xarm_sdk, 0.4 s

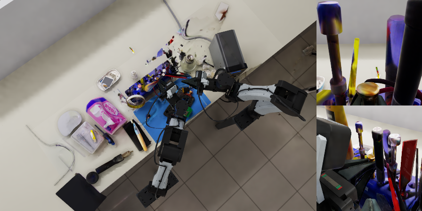R 318 -94 170, 72 69 -12, 69 -72 -1, 0. L 404 -6 125, 100 3 5, 3 -100 -3, 10. Camera 141 195 1373, 13 -10 -99, -61 -79 0
right.set_servo_cartesian([318.0, -93.5, 169.7, -177.6, -82.8, 41.3])
right.set_gripper_position(0)
left.set_servo_cartesian([404.5, -6.4, 125.2, -27.9, -86.8, -150.5])
left.set_gripper_position(84)

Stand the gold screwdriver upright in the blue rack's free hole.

right.set_servo_cartesian([318.0, -93.4, 169.6, -177.4, -82.8, 41.1])
left.set_servo_cartesian([402.5, -5.7, 118.2, -43.2, -87.0, -135.8])
left.set_gripper_position(38)
